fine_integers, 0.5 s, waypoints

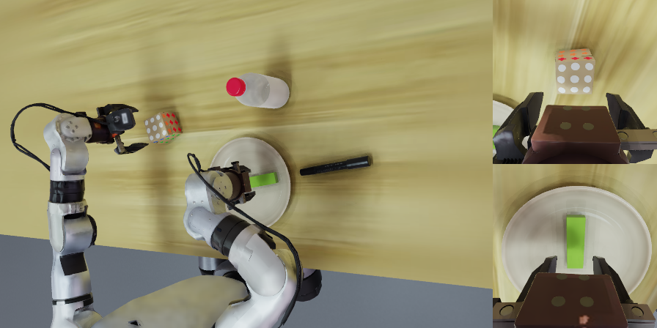R 264 -103 60, -3 8 -100, -98 -18 1, 37. L 386 136 105, 3 -13 -99, 95 31 -1, 74. Camera 345 -513 785, -5 50 -87, -6 -87 -49
26393,-10310,5990,-23813,19816,1120,3692,38634,13572,10451,17781,24553,-1347,7362

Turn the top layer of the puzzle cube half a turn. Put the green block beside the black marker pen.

26366,-10239,1815,-23630,19939,1237,3822,38466,13436,5773,17634,24577,-1184,7292
